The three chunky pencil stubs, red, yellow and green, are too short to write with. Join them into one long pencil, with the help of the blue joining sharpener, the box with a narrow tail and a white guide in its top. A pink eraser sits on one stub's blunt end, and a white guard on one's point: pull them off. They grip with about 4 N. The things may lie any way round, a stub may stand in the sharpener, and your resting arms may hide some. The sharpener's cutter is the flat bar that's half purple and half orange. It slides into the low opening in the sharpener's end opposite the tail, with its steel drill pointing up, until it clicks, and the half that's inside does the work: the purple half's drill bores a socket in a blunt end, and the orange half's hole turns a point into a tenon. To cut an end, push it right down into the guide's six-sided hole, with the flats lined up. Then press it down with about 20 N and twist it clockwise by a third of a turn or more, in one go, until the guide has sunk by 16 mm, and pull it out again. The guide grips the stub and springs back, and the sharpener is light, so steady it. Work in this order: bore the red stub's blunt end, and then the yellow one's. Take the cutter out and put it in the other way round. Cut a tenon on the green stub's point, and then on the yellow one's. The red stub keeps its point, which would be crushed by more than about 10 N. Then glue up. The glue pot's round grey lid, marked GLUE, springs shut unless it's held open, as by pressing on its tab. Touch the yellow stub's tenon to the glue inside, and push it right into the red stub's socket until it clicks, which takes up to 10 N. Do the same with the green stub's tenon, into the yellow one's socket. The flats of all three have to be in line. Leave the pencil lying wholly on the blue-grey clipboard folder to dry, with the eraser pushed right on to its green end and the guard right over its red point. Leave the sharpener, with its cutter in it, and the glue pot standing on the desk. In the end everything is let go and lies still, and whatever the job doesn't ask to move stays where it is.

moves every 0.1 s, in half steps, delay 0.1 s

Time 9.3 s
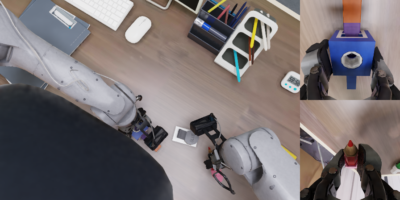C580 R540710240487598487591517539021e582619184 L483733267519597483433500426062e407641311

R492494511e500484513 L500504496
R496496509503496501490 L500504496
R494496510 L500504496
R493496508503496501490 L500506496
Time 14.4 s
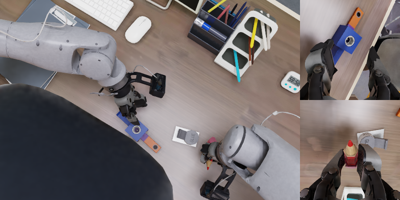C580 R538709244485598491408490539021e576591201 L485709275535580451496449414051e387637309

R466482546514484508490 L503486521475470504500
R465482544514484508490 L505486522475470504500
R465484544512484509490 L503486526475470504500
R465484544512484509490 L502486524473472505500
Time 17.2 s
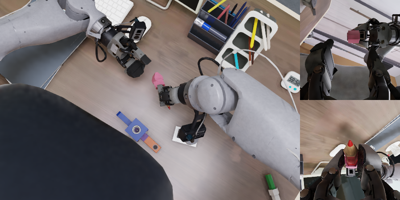C580 R503691288454587516413459474021e568594220 L491690306576511436535410525051e388648303

R498500501 Le504492507
Le504492507
hold
hold
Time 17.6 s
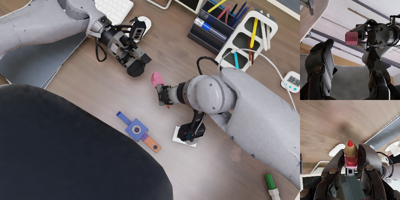C580 R503691288454587516413459474021e568594220 L491690306576510436534410527051e389648304

hold
L516502484504502500500
L534504470507504501500
L542502457504506500500
L542504457
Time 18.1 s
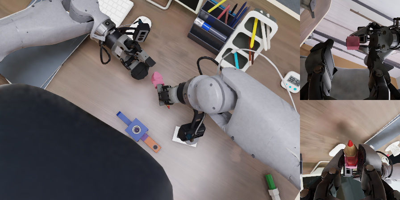C580 R503691288454587517413459474021e568594220 L495691303576512436535409524051e390648304

L524504473500502500460
L507502487500502500460
L498502496498500501461
L498502496498500501478
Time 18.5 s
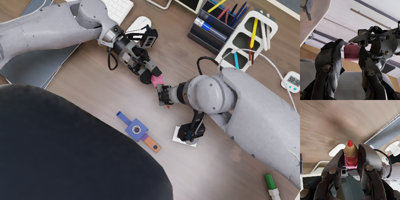C580 R503691288454587517413459474021e568594220 L499691299575512435535409523023e392649304

L501502497500500500478
L501502497500500500478
L499500498
L497500499
R500500500501500502526
R501500502501500502526
R500502500500500500521
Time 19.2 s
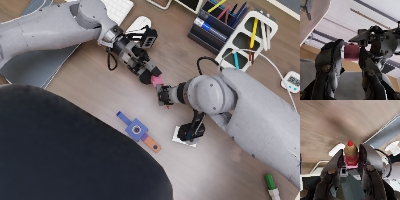C580 R503691288453587517413458474032e568594220 L499691300575512435535409524023e391649304

R500502500499500498505
hold
hold
hold
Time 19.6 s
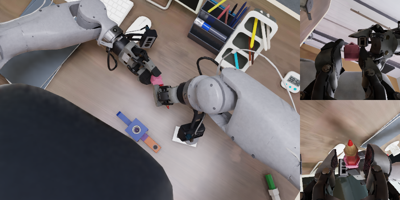C580 R502691288454587517413458474045e569595219 L499691299575512435535409524023e391649304

R506494490509510509500
R510488481518520517500
R515490469520524521500
R516490471520524521500
R513496473520526521500
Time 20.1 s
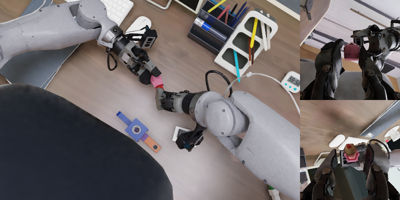C580 R504688286448578534415452479045e575597208 L499691299575512435535409524023e391649304

R509498475520526521500
R505502475519524522500
R505502479520524524500
R503504480520526524500
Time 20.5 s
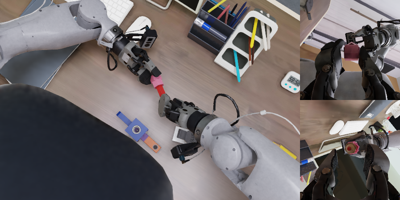C580 R506687283445563555419443484045e580604194 L499691299575512435535409524023e391649304

R502504478519526522500
R499506478519524522500
R500508479519524522500
R501510481519524522500
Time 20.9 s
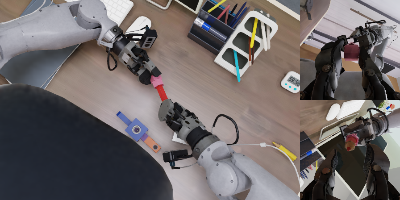C580 R507686280449544573426434488045e582613185 L499691299575512435535409524023e391649304

R498510480519524522500
R496510484509514513500
R496512484508512514500 Le504490507
R501502490518518517500 Le504490507
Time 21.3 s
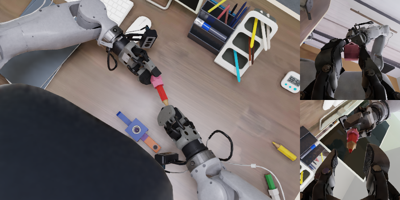C580 R507687278455529585433427490045e582621182 L499691299575512435535409524023e391649304

R499510489511514512500
R495512487509514513500
R500502491518520517500
R494508489509512513500
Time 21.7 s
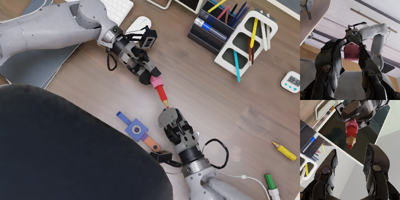C580 R508687277464514592439422488045e581627183 L499691299575512435535409524023e391648305

R492510493e498508517
Re500494513
hold
hold
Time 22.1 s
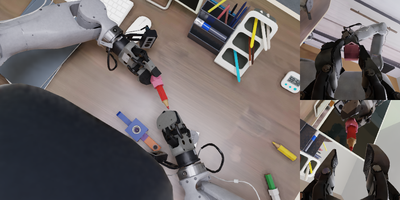C580 R507688276467511594442419489045e580630186 L499691299575512435535409524023e391648305

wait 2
R493502520499496503495
R486502542499494503495
R480500556
R478500555
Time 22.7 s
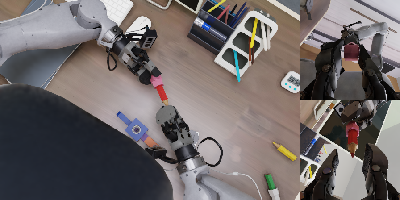C580 R506689281465511593443419489041e579630190 L499691299575512435535409524023e391648305

R483502532500498500460
R490500510500498500460
R497502499500500500472
R498500501500500500482
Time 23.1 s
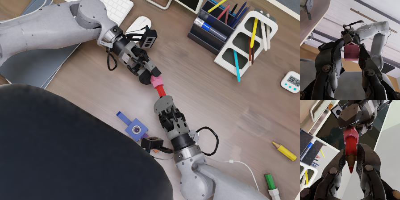C580 R503689286464511593443419488018e578631196 L499691299575512435535409524023e392648305

R498500501500500500482
R498500501500500500482
R499500498
R500500496
R506498481 L492504523
R512496468e508480482 L482506546
R518506465492492489490e513458477 L482516546517502502490
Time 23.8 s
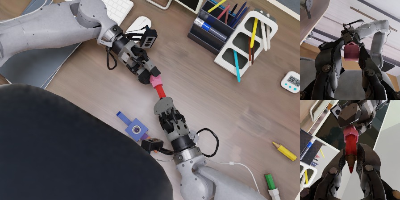C580 R504688284464511593443419487018e579630194 L498691301574511434535409524023e392648305

R516510471486482478490 L487518523530506502490
R522508481485480472490 L493518499535510502490
R522508486485480472490 L494520489536510503490
R521506489485480472490 L497518481538512502490
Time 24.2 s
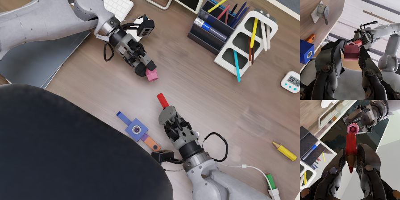C580 R506692278455526586433426488018e581621190 L496695305572526435537407503023e392645307

R520508487483480473490 L497518481537512501490
R520506487483480473490 L497518481537510501490
R518508488485480472490e498442508 L495518482536510503490
R518508488485480472490e495442516 L495518482536512503490
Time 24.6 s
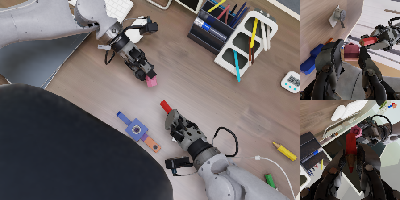C580 R510694275450546574422439486018e582611187 L495699302567544440537410476023e389641308

R516510487484478470490 L497518481537512501490
R516508487484480470490 L497518481537510501490
R514508488484480470490 L495518482536510503490
R513510486483478473490 L495518482536512503490
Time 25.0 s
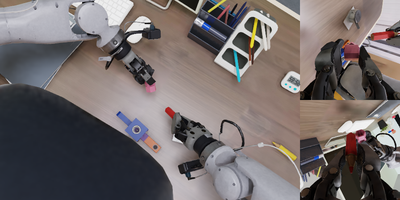C580 R513697272452565560414453481018e580601191 L495704299562559449535421451023e386638309

R513512486483478473490 L497516481537512501490
R518512488482478471490 L497518481537510501490
R516512487482478471490e472448549 L497518481537510501490
R518510490485478472490e468450554 L496518480535512502490
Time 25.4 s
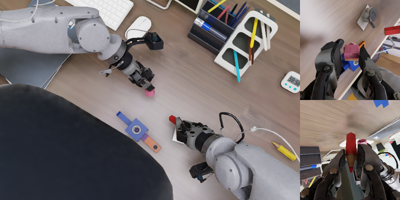C580 R516700268458580543410467473018e577592198 L494707297558572462532437429023e384636309

R517512486484476470490 L496520480535512502490e497508495
R517514486482478471490 L497522481538510502490e499512494
R514512488482478471490 L497522479535510502490
R514512488482478471490 L498524476535512502490
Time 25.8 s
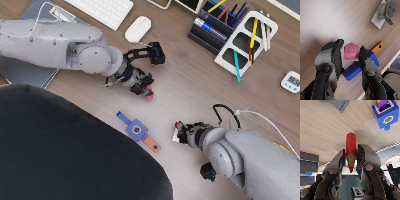C580 R520703265470592526409481462018e570584208 L494712295555581480527460413023e384637309

R514512488485476472490 L497530477535512502490
R508506493491486484490 L498536476535512502490
R501500502497496495490 L498542476535512502490
L497550479528510501490
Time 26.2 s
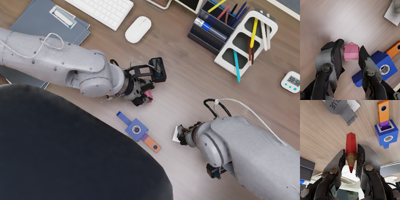C580 R522705262481597514412490453018e565581216 L493718292553585498521485403023e387639309

L496550480519508501490
L496548488515504503490
L498530492508502502490
L497524495e501520490
